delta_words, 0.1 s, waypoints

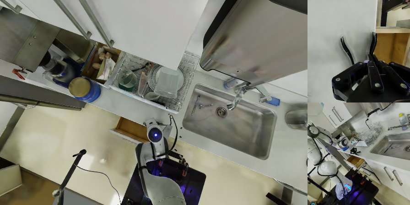R 6 910 -69, 0 100 1, -39 1 -92, 6. Camera 929, 0 99 16, 100 0 0

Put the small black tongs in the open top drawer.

R right 1 up 2 near 2 tipaway 0 close 6
